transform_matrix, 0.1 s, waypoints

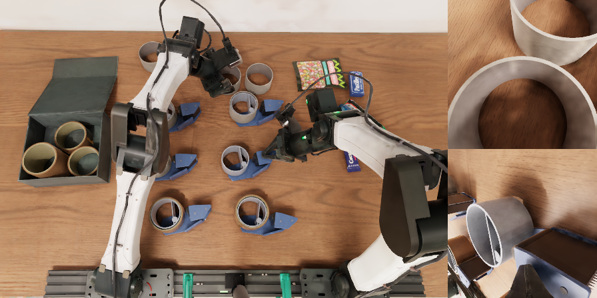R 314 -81 64, -2 72 -70, 2 -70 -72, 0. L 565 22 36, 22 -61 -76, -94 -34 1, 82. Camera 77 38 777, 33 -1 -94, -1 -100 1
right matrix: 1.000 0.022 -0.020 0.314 0.030 -0.695 0.718 -0.081 0.002 -0.719 -0.695 0.064; gripper: 0.000
left matrix: 0.264 -0.940 0.218 0.565 -0.713 -0.342 -0.612 0.022 0.649 0.006 -0.760 0.036; gripper: 0.082

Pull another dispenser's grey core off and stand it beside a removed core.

right matrix: 0.999 -0.001 -0.047 0.306 0.032 -0.726 0.687 -0.085 -0.034 -0.687 -0.725 0.052
left matrix: 0.262 -0.942 0.210 0.567 -0.699 -0.335 -0.631 0.018 0.665 0.019 -0.747 0.050; gripper: 0.089
